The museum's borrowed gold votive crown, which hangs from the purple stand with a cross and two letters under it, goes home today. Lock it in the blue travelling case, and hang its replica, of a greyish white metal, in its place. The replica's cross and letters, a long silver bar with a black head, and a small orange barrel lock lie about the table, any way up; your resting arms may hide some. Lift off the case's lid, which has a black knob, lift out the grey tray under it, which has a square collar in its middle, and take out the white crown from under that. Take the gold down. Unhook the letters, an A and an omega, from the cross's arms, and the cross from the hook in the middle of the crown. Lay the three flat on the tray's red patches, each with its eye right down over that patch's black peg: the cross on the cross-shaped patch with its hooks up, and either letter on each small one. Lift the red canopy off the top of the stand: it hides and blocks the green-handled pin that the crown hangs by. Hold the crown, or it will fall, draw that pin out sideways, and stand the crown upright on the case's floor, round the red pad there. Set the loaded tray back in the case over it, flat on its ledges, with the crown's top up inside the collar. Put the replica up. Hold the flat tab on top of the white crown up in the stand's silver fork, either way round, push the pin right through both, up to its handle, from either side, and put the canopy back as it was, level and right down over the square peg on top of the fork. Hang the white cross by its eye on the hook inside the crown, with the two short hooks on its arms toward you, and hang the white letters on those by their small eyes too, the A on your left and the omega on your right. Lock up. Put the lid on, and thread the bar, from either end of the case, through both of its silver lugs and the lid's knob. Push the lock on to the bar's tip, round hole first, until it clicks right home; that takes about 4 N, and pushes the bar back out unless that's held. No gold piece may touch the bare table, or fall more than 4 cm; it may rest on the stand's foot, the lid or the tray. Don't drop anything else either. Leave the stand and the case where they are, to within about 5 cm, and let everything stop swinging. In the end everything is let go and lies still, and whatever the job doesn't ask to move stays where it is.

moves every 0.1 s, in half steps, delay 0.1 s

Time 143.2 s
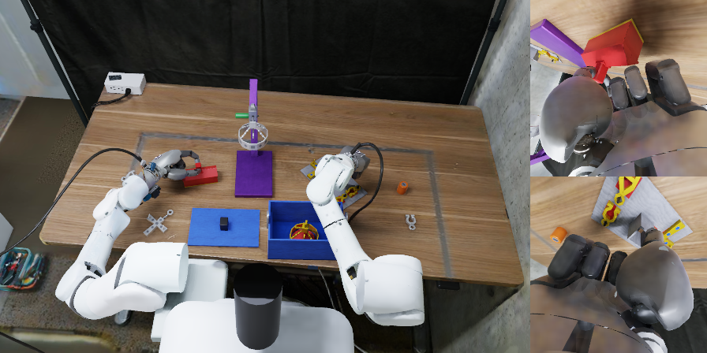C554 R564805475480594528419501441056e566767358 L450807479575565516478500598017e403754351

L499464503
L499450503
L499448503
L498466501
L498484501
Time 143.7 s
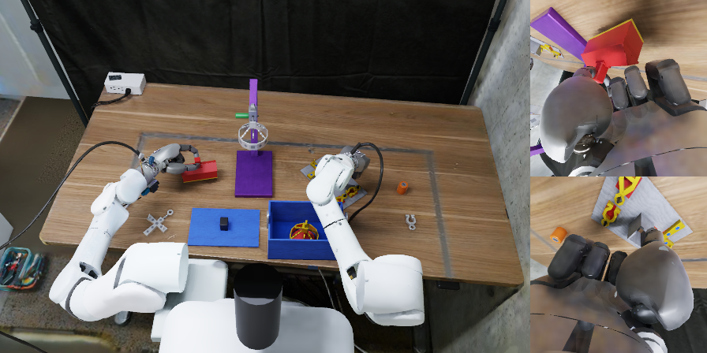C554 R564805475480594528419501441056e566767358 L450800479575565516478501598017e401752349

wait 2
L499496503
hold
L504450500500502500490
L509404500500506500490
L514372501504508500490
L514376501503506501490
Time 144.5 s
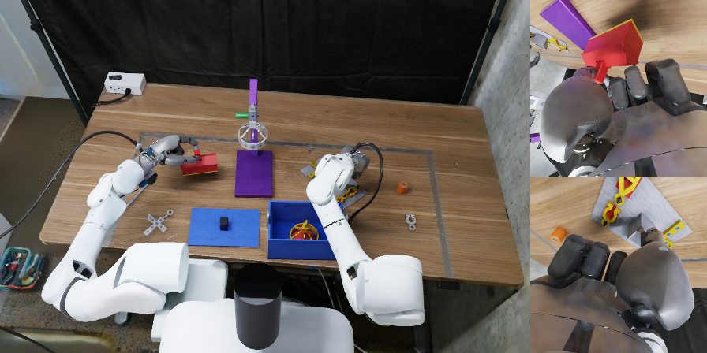C554 R564805475480594528419501441056e566767358 L451787479575564514480502598017e398749349

L515380499503506501490
L518378500503506501490
L518378500503506501490
L519374501503506501490
L517372502504506500490
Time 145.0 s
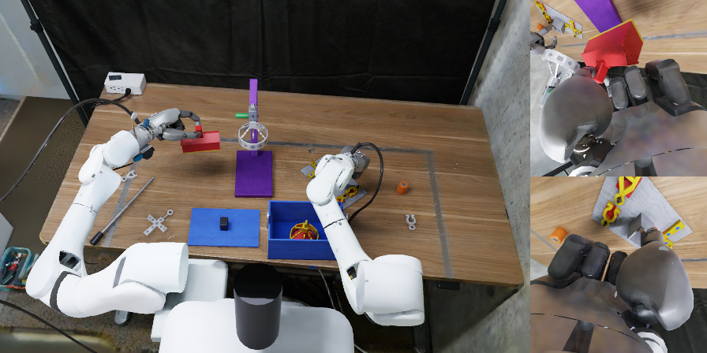C554 R564805475480594528419501441056e566767358 L456759478576564510485502599017e392741350

L517372502505506502490
L520374503504504503490
L524372503503504501490
L538376500504506500490
L547380500505506502490
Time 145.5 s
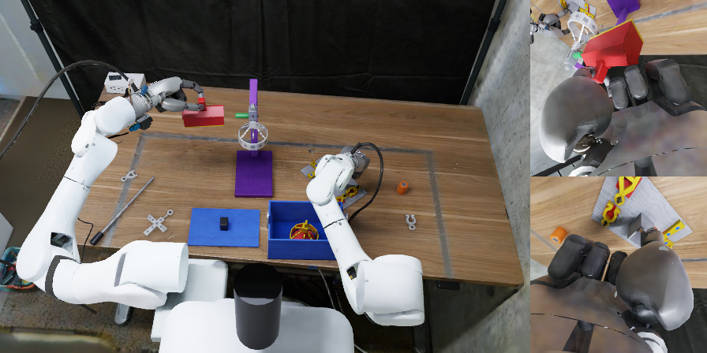C554 R564805475480594528419501441056e566767358 L461730478577564507490502599017e389732359

L571398497503506501490
L585408498503506501490
L588440496503506501490
L582460497505506502490
L580476496503506501490
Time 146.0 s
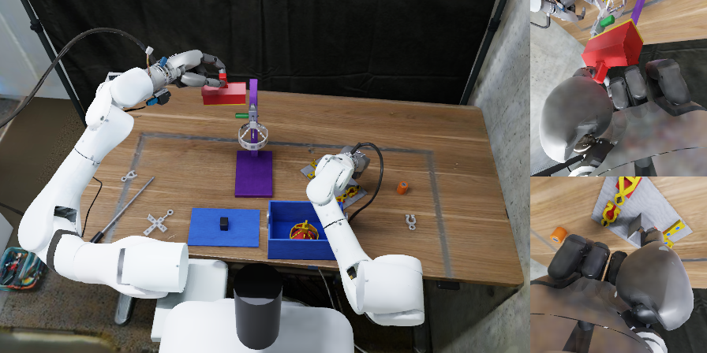C554 R564805475480594528419501441056e566767358 L478710477577564504493501600017e390724371

L554484499
L552502500502504499490
L556516502
L561524495500506500490e517504523
L534524496e506502508
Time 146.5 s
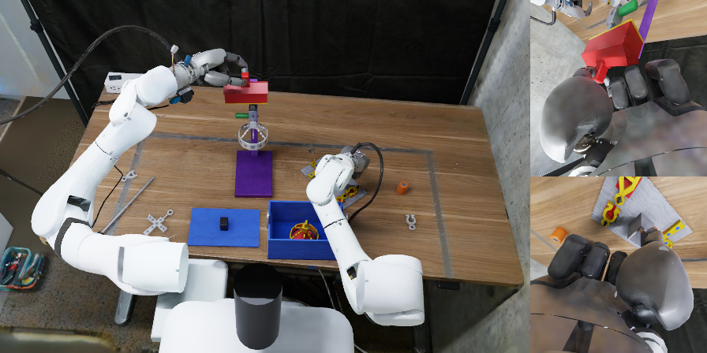C554 R564805475480594528419501441056e566767358 L492710477577564503496500600017e394725379

L511526499
L501532502
L501532502
L501530502
L499518503
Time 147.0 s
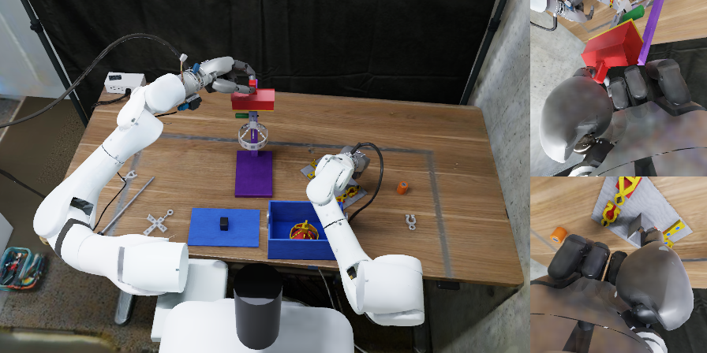C554 R564805475480594528419501441056e566767358 L495716477577564502498500600017e394726378

L496516502
L497516504
L497518504
L499518503
L499520503
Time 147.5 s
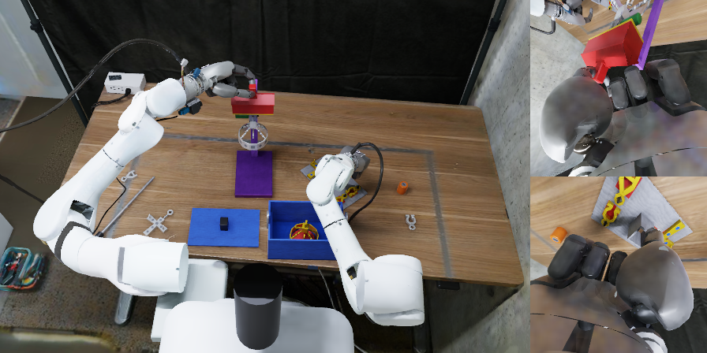C554 R564805475480594528419501441056e566767358 L495720477577564502498500600017e394728377

L499514503
L498508501
hold
hold
hold
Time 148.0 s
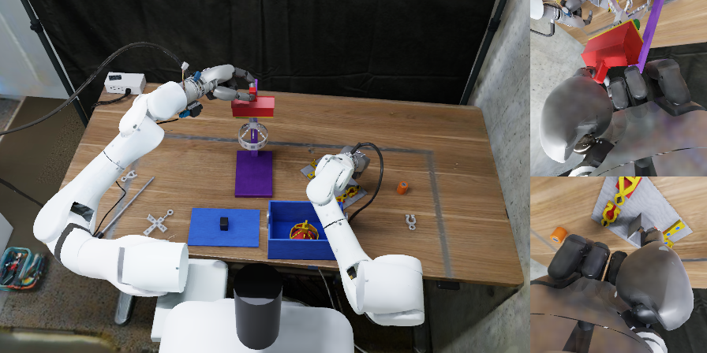C554 R564805475480594528419501441056e566767358 L495722477577564501498500600017e394728376

hold
L499502503
L499506503500496500490
L501508502
L504510498
L504512498
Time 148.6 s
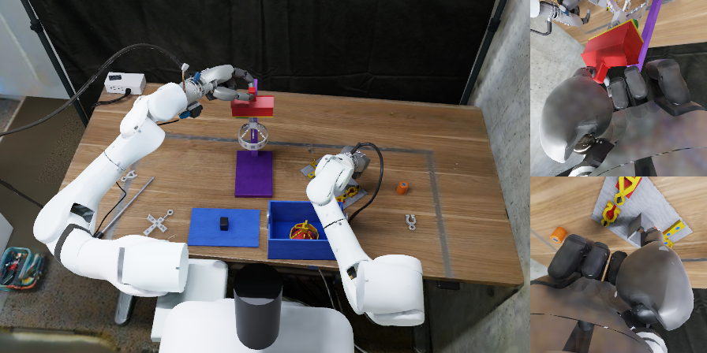C554 R564805475480594528419501441056e566767358 L495723477577564503496500600017e394729376

L504514498
L504516498
L502516499
L502516499
L500516500
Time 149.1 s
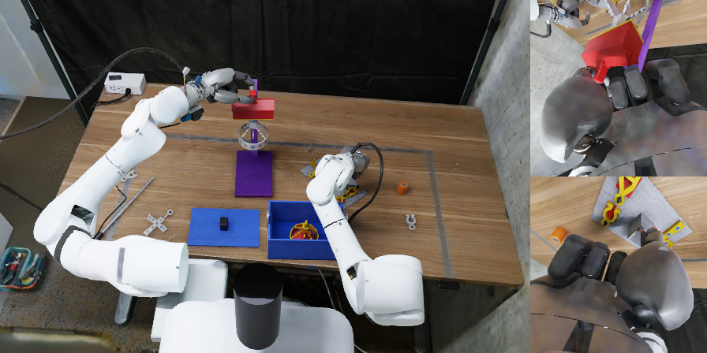C554 R564805475480594528419501441056e566767358 L495725477577564503496500600017e394730375

L500518500
L500518500
L502514499
L502508499
hold
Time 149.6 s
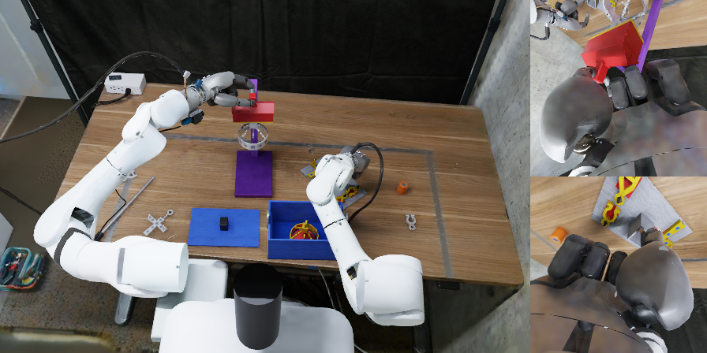C554 R564805475480594528419501441056e566767358 L495728477577564503496500600017e394731374

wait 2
R496516502 L502504499
R496532505498498501500 L502506499
R494546506 L501504497500498500521
R495548507 L501504497500498500521
R491542505 L501504497500500500515
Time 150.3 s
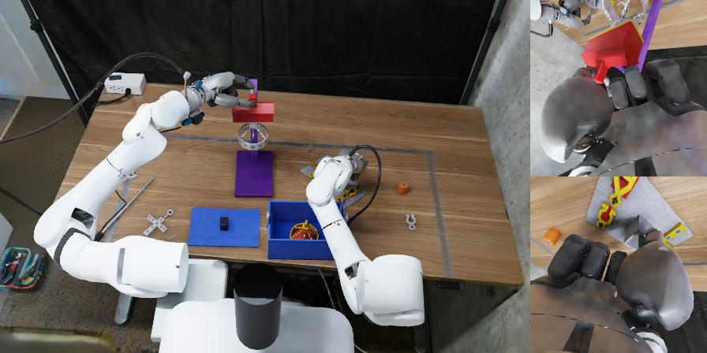C554 R563810477480594528420500440056e564767358 L496728477577564504495500600024e394731374

R493534504
R498518501498500501460 L482488500
R502508499498500501460 L467474502
R502500499500500500466 L458466502
R502502499500500500466 L460468501
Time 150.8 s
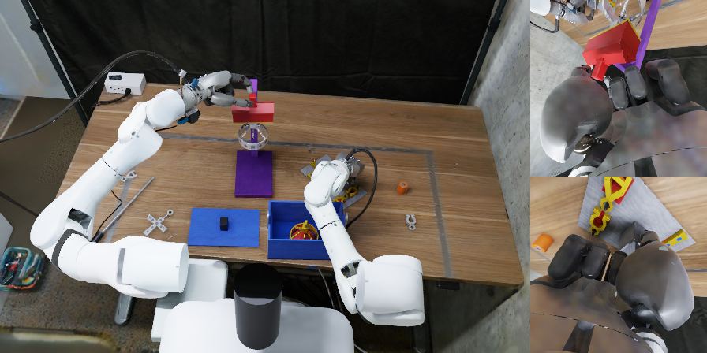C554 R562815478479594527420500440037e562767358 L492726476577564503496500600032e393729373

R502502499500500500466 L471480502
L486490503
hold
R500490500
R500480500
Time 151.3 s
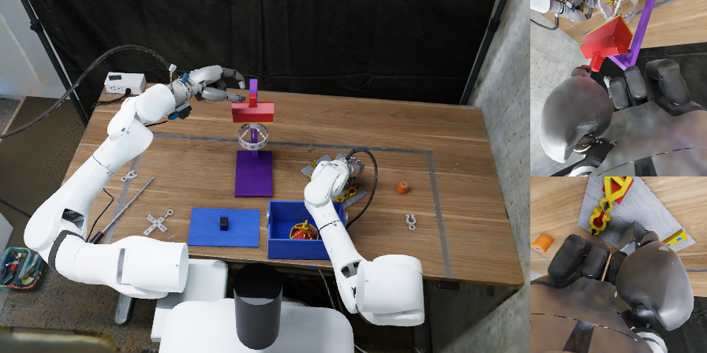C554 R562815478479594527420500440037e562767358 L488722477577564504495499600032e391727371

R501474502
R500476504
R500478504
R500480504
R501476506
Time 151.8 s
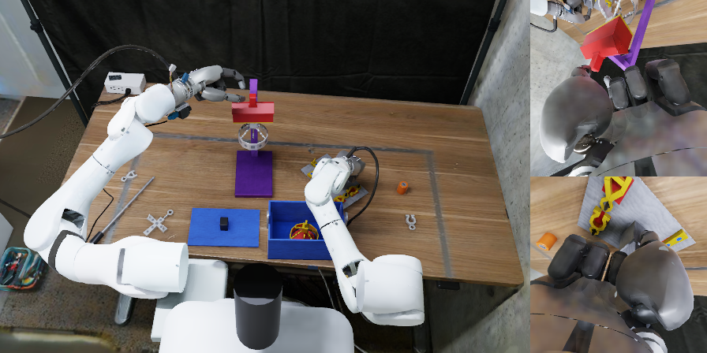C554 R562812477479594526420499440037e563767359 L488722477577564504496500600032e391727371

R499474507
R498476505
R500482504
R500488504
R500492504
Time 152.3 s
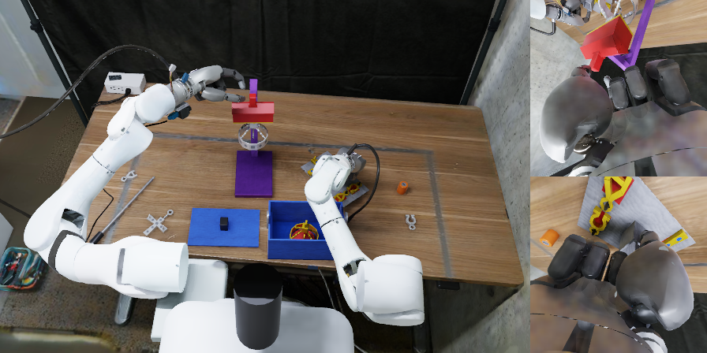C554 R562809477479594526420499440037e564767359 L488722477577564504496500600032e391727371

R500492504
R500492504
R500492504
R500494504
R499496503
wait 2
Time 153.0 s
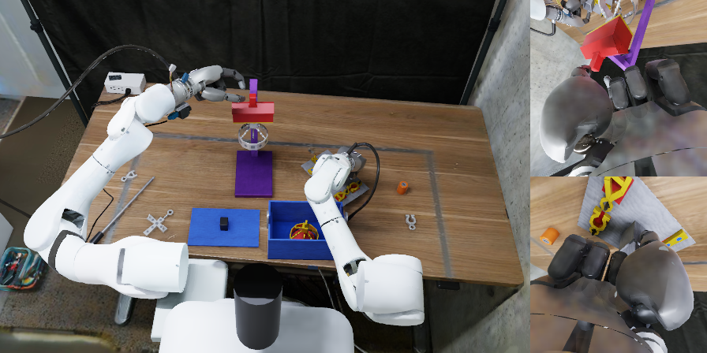C554 R562808478479594527420500440037e564767359 L488722477577564504496500600032e391727370

hold
R500486500502490499490 L473510492501504506496
R499474498502480499490 L446518483503510514500
R503470496504476498490 L425526483505512518500
R504482495503486501490 L451518492503506510500
R504482495501488502490 L456530489503504510500
R502478495500482500490 L454542477504510512500
